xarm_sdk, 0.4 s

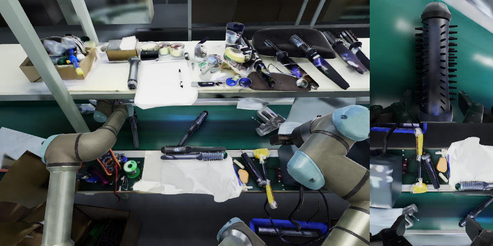R 372 -367 427, 47 0 -88, -1 100 -1, 88. L 878 411 0, 21 -41 -89, 25 -86 45, 72. Camera -48 -27 997, 67 4 -74, 4 -100 -2
right.set_servo_cartesian([371.8, -367.3, 427.1, -179.3, 28.2, -179.1])
right.set_gripper_position(850)
left.set_servo_cartesian([877.6, 411.2, -0.2, 153.1, -4.4, 18.3])
left.set_gripper_position(694)

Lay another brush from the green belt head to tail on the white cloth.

left.set_servo_cartesian([878.4, 409.6, -3.3, 153.2, -4.4, 18.2])
left.set_gripper_position(305)
